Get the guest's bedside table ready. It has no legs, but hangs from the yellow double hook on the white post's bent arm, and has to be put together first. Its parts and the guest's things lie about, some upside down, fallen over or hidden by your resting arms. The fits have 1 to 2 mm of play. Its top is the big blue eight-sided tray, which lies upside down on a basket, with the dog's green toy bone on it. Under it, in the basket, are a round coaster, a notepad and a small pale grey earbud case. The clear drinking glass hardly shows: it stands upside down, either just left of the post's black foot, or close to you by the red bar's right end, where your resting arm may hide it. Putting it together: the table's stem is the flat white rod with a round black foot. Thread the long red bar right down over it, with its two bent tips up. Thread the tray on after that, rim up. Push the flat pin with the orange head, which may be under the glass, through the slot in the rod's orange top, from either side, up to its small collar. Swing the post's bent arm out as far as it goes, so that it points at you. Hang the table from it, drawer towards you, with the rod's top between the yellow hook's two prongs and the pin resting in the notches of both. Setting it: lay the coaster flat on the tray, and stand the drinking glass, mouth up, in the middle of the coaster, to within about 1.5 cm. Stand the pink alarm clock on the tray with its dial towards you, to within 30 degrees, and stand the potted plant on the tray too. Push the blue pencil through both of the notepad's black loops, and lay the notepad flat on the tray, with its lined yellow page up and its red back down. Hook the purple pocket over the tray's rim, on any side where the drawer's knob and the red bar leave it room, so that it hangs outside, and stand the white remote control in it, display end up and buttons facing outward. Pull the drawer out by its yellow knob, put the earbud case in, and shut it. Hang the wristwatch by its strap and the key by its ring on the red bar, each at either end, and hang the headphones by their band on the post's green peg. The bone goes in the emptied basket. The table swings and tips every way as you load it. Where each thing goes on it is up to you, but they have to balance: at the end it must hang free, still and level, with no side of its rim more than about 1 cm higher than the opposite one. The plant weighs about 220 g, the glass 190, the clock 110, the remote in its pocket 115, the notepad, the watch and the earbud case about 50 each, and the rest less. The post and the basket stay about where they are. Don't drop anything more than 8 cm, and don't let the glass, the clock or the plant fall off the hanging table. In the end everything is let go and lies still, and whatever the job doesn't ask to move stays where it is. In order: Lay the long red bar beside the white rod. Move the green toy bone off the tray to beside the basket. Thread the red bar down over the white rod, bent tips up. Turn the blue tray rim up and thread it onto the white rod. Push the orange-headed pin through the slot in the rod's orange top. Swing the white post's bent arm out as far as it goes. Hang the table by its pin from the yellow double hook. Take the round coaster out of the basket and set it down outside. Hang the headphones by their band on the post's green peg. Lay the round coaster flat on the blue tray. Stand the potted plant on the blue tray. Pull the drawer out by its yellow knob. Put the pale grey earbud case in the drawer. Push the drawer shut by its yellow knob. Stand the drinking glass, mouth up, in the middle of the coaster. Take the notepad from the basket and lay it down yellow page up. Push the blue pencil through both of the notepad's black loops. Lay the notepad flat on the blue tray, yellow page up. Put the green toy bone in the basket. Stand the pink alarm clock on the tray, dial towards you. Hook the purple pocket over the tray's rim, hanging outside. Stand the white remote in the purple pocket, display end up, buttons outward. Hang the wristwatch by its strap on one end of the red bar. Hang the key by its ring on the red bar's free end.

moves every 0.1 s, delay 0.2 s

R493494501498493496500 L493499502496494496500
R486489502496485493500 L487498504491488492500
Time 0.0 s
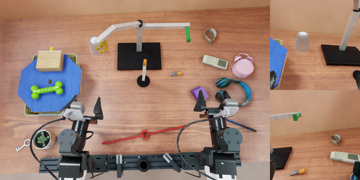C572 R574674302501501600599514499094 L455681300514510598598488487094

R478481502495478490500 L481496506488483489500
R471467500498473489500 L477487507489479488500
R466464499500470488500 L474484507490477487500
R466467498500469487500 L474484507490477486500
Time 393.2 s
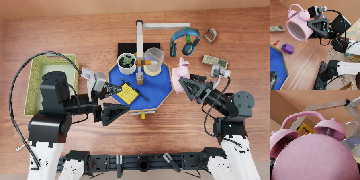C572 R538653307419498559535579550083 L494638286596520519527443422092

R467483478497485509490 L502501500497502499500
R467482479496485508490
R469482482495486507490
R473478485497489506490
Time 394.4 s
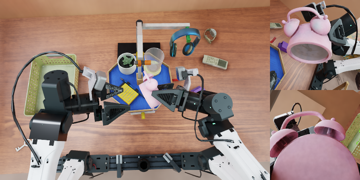C572 R513643292404489524502588548083 L495638285597519517525440424092

R495488497502499502490 L500498501
R495488497502499503490
R497490499 L500498500
R499492500 L500498500
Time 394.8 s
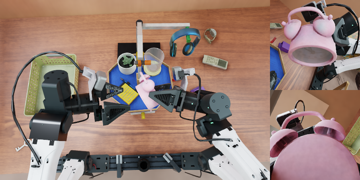C572 R511641291403488521499588547083 L495639286597519517525440424092

R501492500503501501490 L500497500
R502491500503501501490 L500497500
R502492500503501501490 L500498500
R502493500503501501490
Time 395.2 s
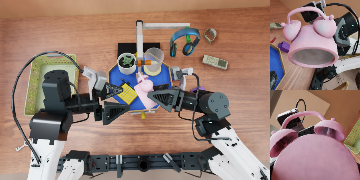C572 R510641291403488520498589546083 L495638286597519517525440424092

R502495500503501501490
R502495500
R502496500
R501497499
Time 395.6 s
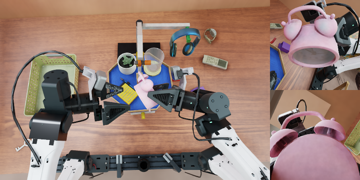C572 R510640291403487520498588547083 L495638286597519517525440424092

R501497499
R501498500
hold
hold
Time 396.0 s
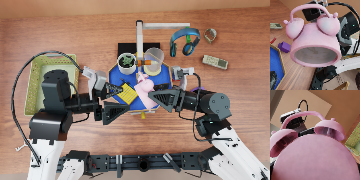C572 R510639291403486520497588548083 L495638286597519517525440424092

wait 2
L506501501
L510502502
L511506503497499501500
L506512504494497501500
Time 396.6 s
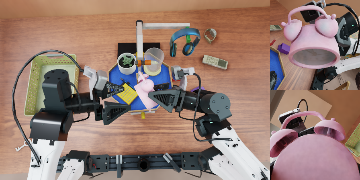C572 R510639291403486520497587549083 L497636286597517515522444420092

L505515504494496502500
L505516504494496502500
L506515505495497502500
L506515505495496502500
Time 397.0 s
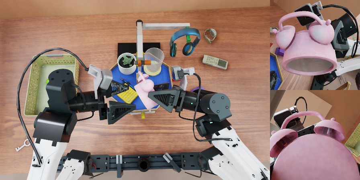C572 R510639291403486520498587549083 L500636286597518515522443421092

L506516506495496502500
L503516505494496502500
L500515505495497502500
L499514504495497502500
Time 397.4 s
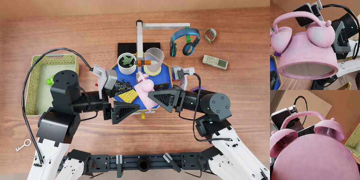C572 R510639291403486520497587549083 L502637286597518515523443421092

L499513504496497501500
L499513504496498501500
L499513503496498501500
L499510503497498501500
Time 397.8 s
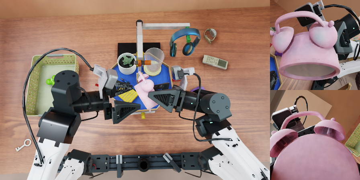C572 R510639291403486520497587549083 L502638286597518516524442422092

L499506502
L500503501
hold
hold
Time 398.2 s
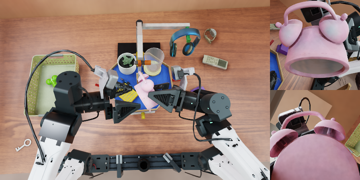C572 R510639291403486520497587549083 L502640287597520517526440424092

hold
hold
L504499499
L508500500501501500500
L511501501
